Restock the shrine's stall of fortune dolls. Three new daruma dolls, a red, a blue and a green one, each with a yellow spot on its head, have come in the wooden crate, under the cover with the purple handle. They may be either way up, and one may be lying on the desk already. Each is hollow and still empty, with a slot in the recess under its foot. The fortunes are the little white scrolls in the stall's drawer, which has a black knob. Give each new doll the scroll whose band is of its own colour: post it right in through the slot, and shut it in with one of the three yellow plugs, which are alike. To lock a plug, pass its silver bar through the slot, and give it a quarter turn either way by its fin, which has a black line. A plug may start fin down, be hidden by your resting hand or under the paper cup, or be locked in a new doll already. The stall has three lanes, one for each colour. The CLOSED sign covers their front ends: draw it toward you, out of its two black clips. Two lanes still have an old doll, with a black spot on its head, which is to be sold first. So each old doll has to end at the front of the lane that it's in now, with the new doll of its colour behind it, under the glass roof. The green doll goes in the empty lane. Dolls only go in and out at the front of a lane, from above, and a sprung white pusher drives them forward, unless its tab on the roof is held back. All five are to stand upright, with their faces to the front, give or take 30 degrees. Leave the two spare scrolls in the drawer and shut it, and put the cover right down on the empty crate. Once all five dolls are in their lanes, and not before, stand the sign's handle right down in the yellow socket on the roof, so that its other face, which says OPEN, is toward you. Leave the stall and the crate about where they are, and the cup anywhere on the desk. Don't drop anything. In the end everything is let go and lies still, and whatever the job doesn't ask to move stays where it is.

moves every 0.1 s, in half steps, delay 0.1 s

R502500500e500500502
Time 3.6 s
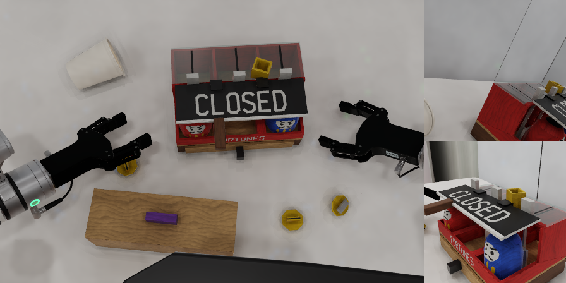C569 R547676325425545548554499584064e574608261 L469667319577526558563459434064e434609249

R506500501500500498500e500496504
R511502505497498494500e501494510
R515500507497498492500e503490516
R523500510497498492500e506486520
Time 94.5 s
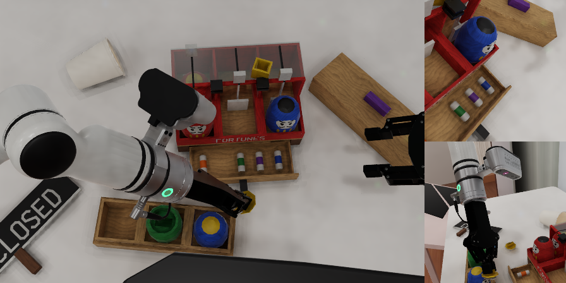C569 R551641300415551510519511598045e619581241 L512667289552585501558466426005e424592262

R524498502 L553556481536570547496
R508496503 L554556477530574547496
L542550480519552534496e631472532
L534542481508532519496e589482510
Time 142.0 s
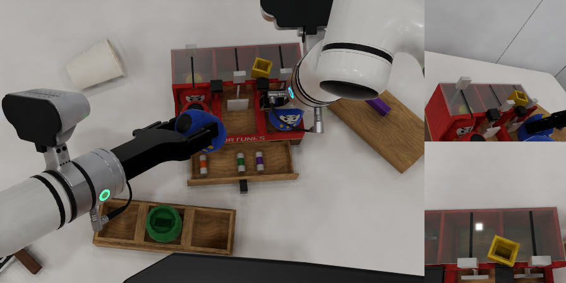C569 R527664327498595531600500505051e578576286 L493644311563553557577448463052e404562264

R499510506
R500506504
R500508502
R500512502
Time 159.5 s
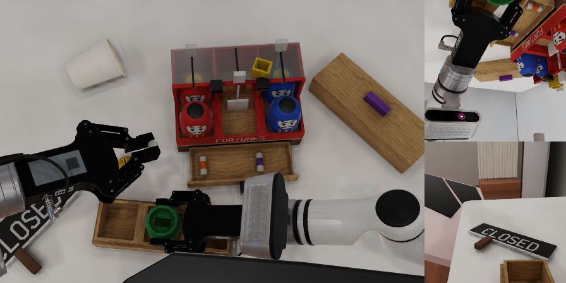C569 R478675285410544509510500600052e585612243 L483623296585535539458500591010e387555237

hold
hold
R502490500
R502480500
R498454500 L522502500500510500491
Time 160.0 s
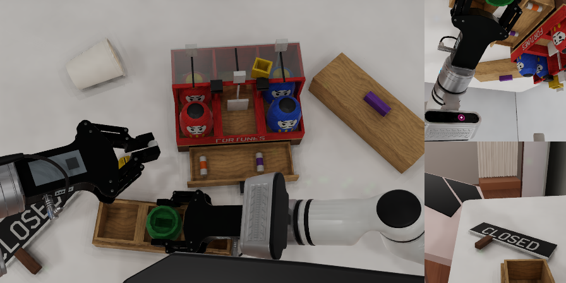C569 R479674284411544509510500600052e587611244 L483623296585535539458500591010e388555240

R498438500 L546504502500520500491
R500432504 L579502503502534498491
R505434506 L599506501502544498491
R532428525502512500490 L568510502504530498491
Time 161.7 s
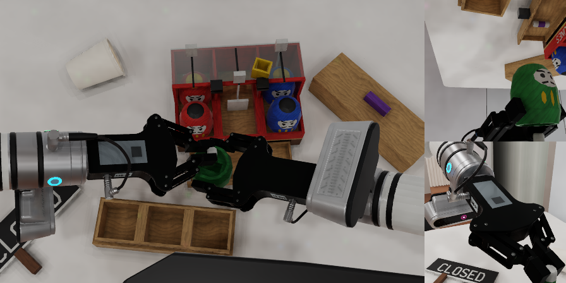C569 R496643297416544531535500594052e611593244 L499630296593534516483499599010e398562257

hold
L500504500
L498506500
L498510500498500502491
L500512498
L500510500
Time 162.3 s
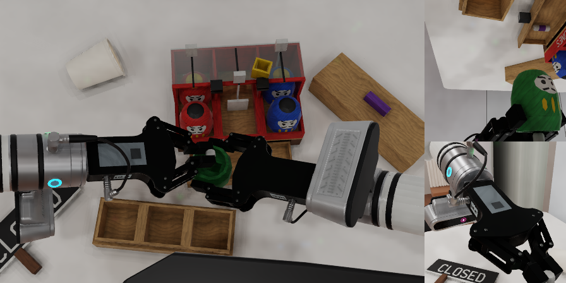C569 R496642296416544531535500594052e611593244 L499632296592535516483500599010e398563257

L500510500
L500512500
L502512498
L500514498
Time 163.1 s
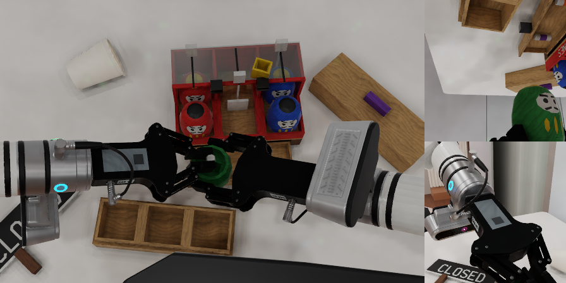C569 R496642297416544531535500594052e611593244 L499637296592535516483500599010e399566257

hold
hold
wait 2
L500500500498500500514
L500500500498500500512
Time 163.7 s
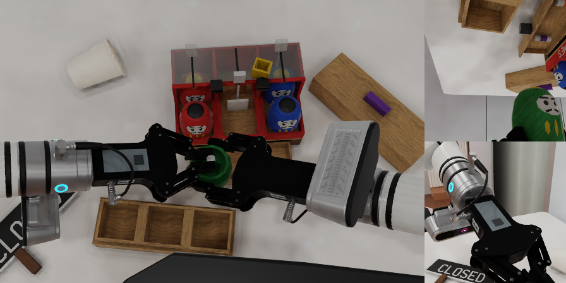C569 R496643296416544531535500594052e611593244 L499637296592535516483501599012e399567257

L500500500500500500509
hold
hold
hold
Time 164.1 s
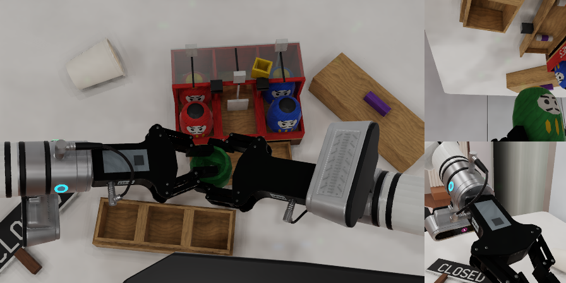C569 R496643296416544531535500594052e611593244 L499637296592535515483501599020e399565258

L500488500
L500476500
L490458505509506513500
L479448510520510526500
L459458518536522545500
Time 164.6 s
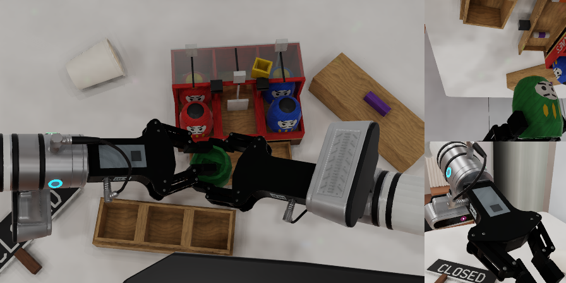C569 R496642297416544531535500594052e612592244 L497631296589542515487493599021e400555258

L445474519543532558500
R506476499501500508490 L446486527546540562500
R510452501499500514490 L450496527544546560500
R523478512496504518490 L454518524539554559500
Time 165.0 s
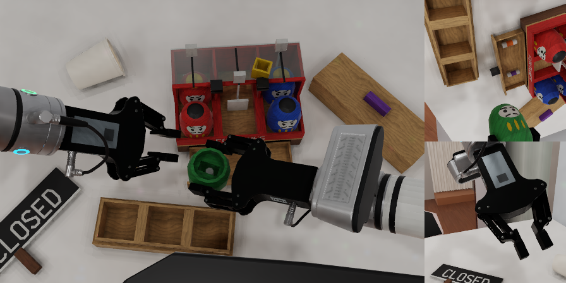C569 R497637296413539531534501594052e611593242 L484631299566574510522467592021e407532261

R516496503496502518490 L481512516523534532500
R512504483485502533490e447576400 L483524514519534532500
R511520493491500531490 L457572508516550549500
R505544489488500523490 L461590518519564555500
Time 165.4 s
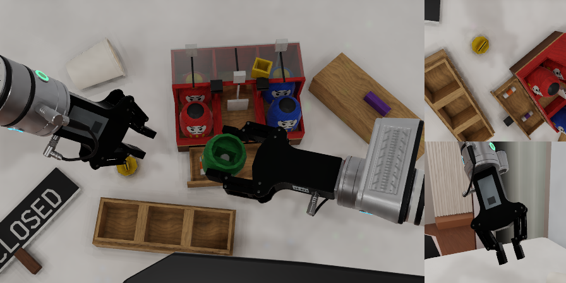C569 R501639298409525531534507594052e607601230 L475640303542590508558467574021e422526268

R497524492495500512490 L461620510511566555500
R496504496497500506490 L463636507505568556500
L472632505498556544500
L482620502493542531500e565614532
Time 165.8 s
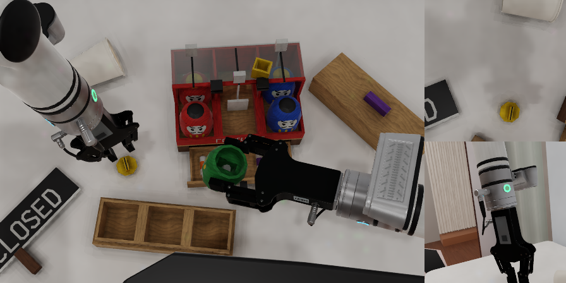C569 R501642297407521531534511594052e601606226 L466665308507600503592492539021e443535279

L486586499493520517500e522588518
L488556495495506507500
L496524496
L499508494
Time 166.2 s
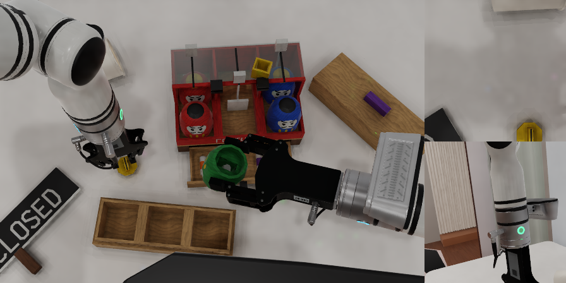C569 R501642297407521531533511594052e601606226 L464677309500600500595500531021e449549283

L500502496
hold
L500500496
L500500496
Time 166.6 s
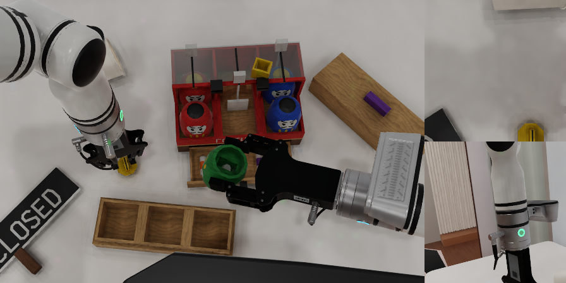C569 R501642297407521530533511594052e601606227 L464677309500600500595500531021e449549283

hold
hold
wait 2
L500506502
L500514504
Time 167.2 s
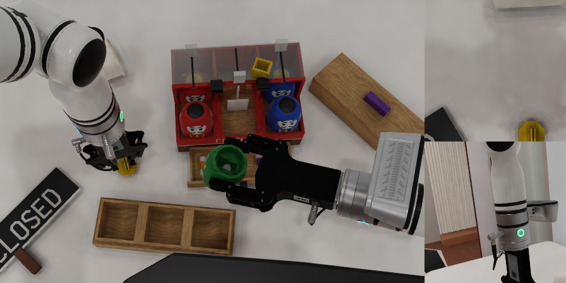C569 R501642297407521530533511594052e601606227 L463677309500600500595500530021e449551283

L499528506
L497538508500498500500
L496538502
L500536498
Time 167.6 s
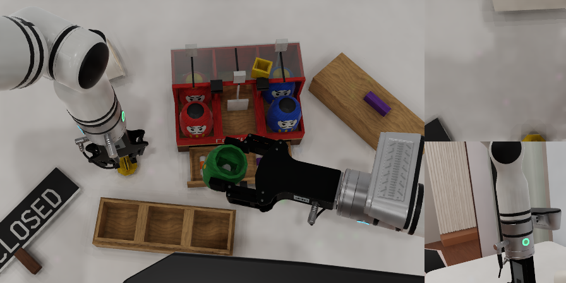C569 R501642297407521530533511594052e601606227 L463684311500600500595500531021e449556283

L502528496
L502520496
L500508498500500500479
L500502498500500500479
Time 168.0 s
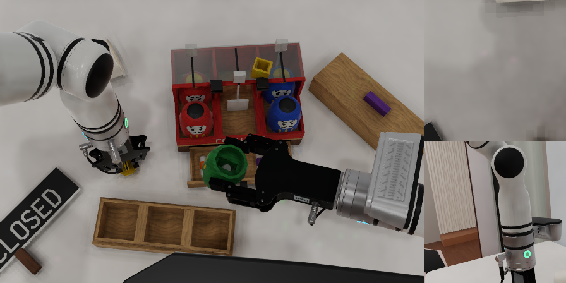C569 R501642297407521530533511594052e601606227 L463688311500600500595500531010e449561283

L500500500500500500490
hold
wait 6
L498486500
L498472500
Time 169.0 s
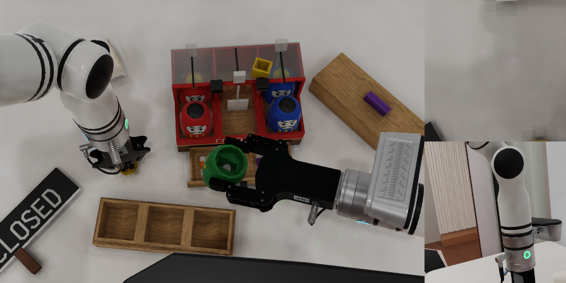C569 R501642297407521530533511594052e601606227 L463687310500600499595500531005e449558283

L514426501500524500496
L528388495502548500496
L540356496504570498496
L546342494504588500496
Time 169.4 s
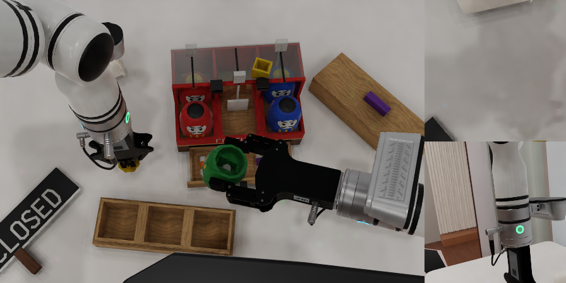C569 R501642297407521530533511594052e601606227 L469667307501600498600499498005e448543281

L548350496504590500496
L545364490504590500496e481424470
L543388486502590502496
L537408487502590502496
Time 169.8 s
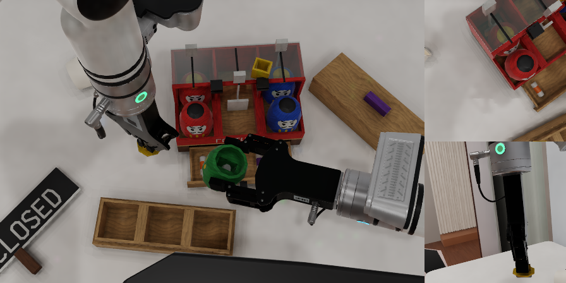C569 R501642297407521530533511594052e601606227 L480640303501600499575499434005e447526276

L545434482502590500496
L547452482502590500496
R498500500512502497490 L546474478502590502496
R496498500526502496490 L548488480502590502496
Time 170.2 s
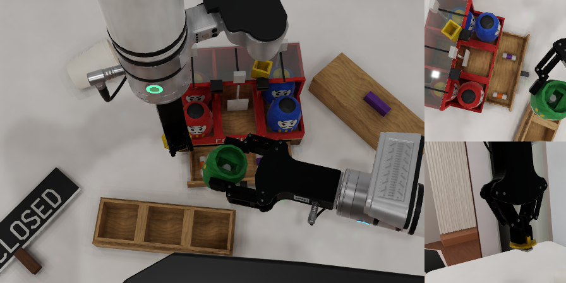C569 R501642297407521531533507594052e600606225 L490629299501600500514500401005e449523275

R492498499537502491490 L544502478500582502496
R488500497545504486490 L540510480500572502496e521528514
R484500499525506484490 L521518488500540502496e511526513
R486502501496508482490 L500528496498508502496
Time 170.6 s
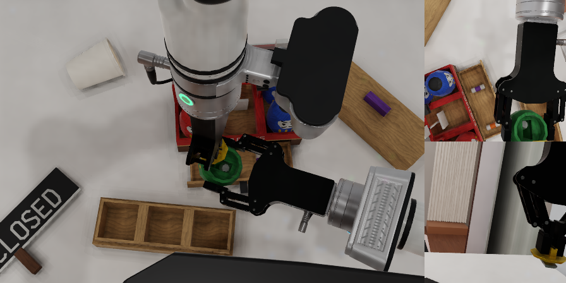C569 R498642297410520538535481592052e599606223 L499630296501600500466500406005e453526276

R492502501478504478490 L496524500
R500512502472502478490 L500520500
R507496513486500481490 L498512500
R505490516493498487490e526460568 L500508498
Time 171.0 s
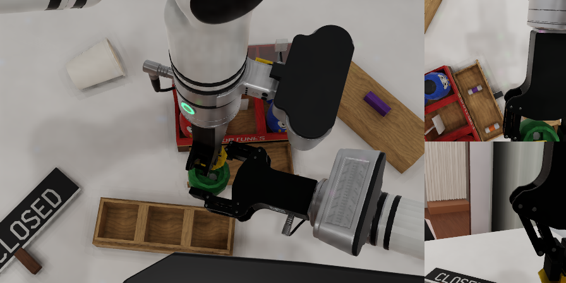C569 R496644295414539535537499593052e608599234 L498633296500600500466500406005e453529277

R501490510493496489490e500492526 L500508498
R498502496493496493490 L500506498
R498500496 L498504500
hold
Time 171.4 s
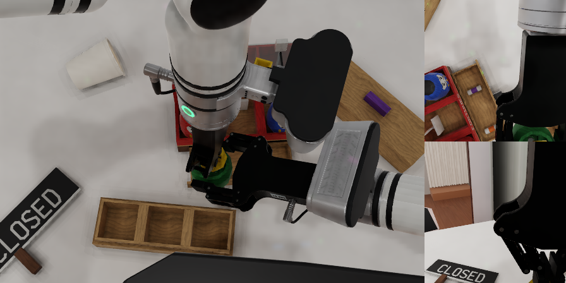C569 R496642296416544531535500594052e610595241 L498634296500600499465500406005e453529278

hold
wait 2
L500504500
L498508500
L498512498
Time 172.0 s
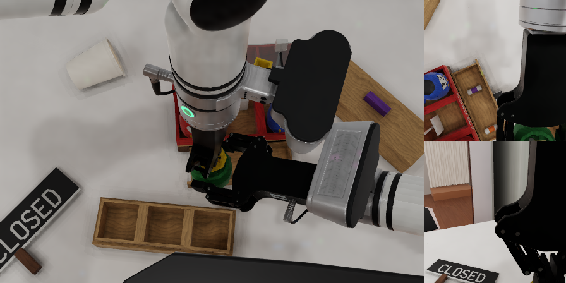C569 R496642296416544532535500594052e610595241 L498635296500600500465500406005e454529278

L498514498
L498514498500500502496
L498510498
L500508498
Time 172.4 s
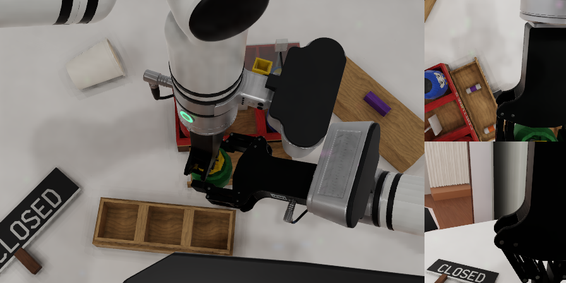C569 R496642296416544532535500594052e610595241 L497638296499600500465499406005e454531278

L502510500
L500514498
L500510498
L500510500
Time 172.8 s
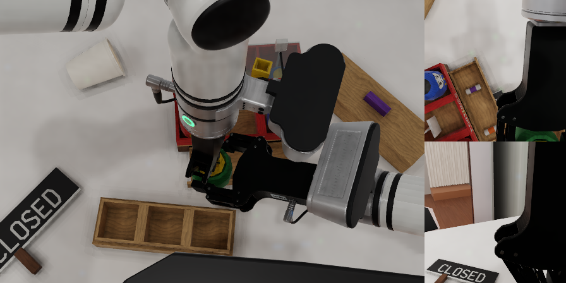C569 R496642296416544532535500594052e610595241 L498639296499600500465500406005e454532279

L500512500
L500512498
L498510498
L498508498
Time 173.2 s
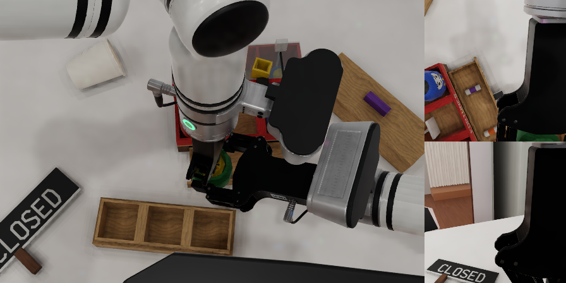C569 R496642296416544532535500594052e610595241 L498641296499600500465500406005e455533279

L500504500
L498504500
R498496500
R498496500 L500500500
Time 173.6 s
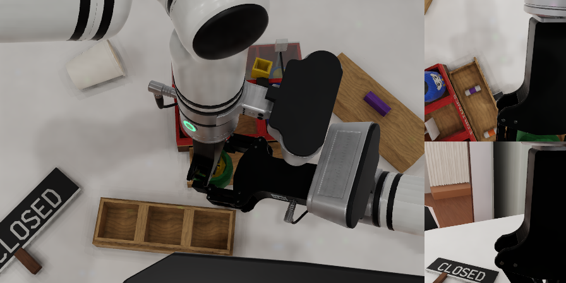C569 R496643296416544531535500594052e610595241 L498642296500600500465500406005e455533279

R498496500
R498496500
hold
L500500500500478500496
L500500500500458500496
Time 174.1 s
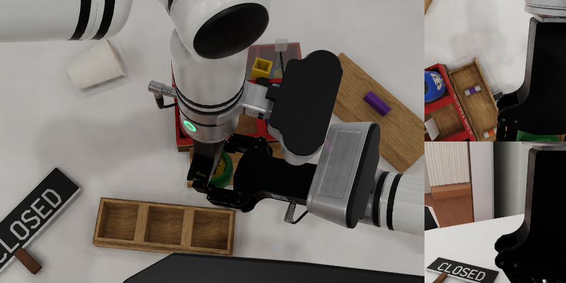C569 R496643296416544531535500594052e610595241 L498642295500600499473499404005e455533279

L500498502502432500496
L500496502502408500496
L500494502502402500496
L500494502502400500496
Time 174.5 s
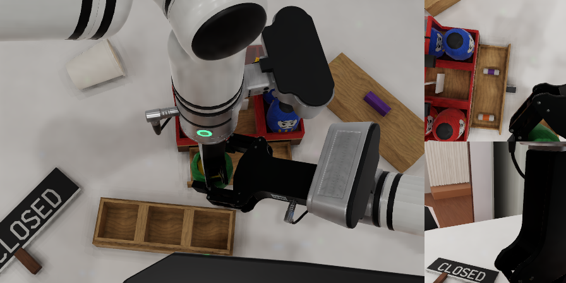C569 R496642296416544531535500594052e610595241 L498641295500600499537499407005e457530278

L502496502500402502496
L502494502500404500496e510492495
L502496502502422500496e504494496
R502504500 L500498502502442500496
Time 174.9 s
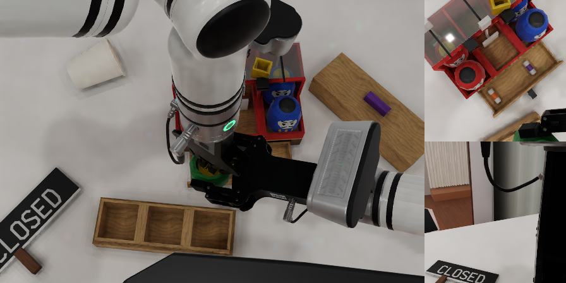C569 R496642297416543532535500594052e610595241 L498641296500600500589500454005e459527276

R502506500 L502498500500470500496
R502504500
R502504500
R502506498 L502502500
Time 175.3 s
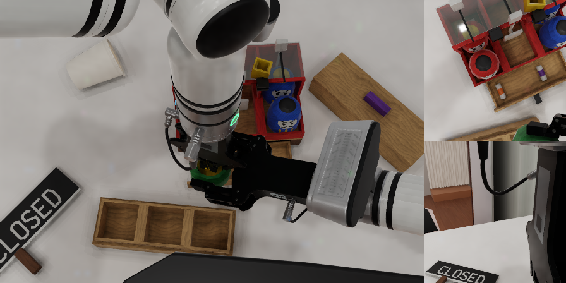C569 R496642297416543532535500594052e610595241 L498641296500600499594500466005e459527276

R502504498 L500500500
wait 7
L500500500500500500514
L500500500500500500509
L500500500500500500505
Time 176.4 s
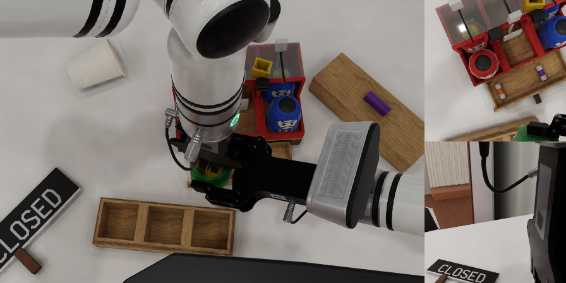C569 R496643296416544531535500594052e610595241 L498641296500600500594500466014e459527276

R500498504
hold
hold
R498498500487508509490 L500490500
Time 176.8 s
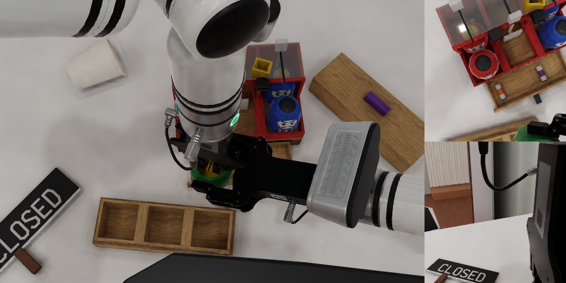C569 R496642296416544531535500594052e610595241 L498641296500600500594500466013e459526276

R498498500472516519490 L500478500
R500498500447526533490 L500462502497512494540
R500496502428534543490 L496452502497524488540
R500496502418536548490 L481462508496544474538
